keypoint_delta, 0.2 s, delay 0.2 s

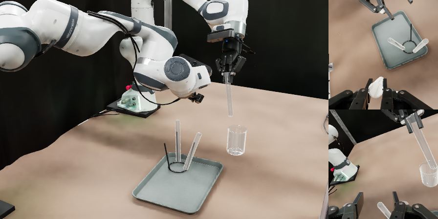R 83 455 1237, 15 53 84, 86 35 -37, 52. L 249 426 1339, -15 85 -50, -68 28 68, 21. Camera 767, 0 38 92, 100 0 0

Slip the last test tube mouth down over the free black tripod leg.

R511472473515438518497458529 L503472532470435430444445462
